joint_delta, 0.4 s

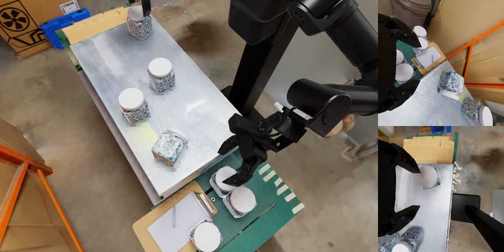R joints -77 -85 73 -117 10 -63 83, 302 -336 310, 7 0 -100, -8 100 0, 102. L joints 27 61 32 -135 34 63 -22, 429 404 257, 62 -12 -77, -52 -81 -29, 103. Camera 619 487 929, -26 -36 -90, -82 57 2

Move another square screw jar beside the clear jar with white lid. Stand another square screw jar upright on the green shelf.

R510481512604513383474501 L215233345444571694845501
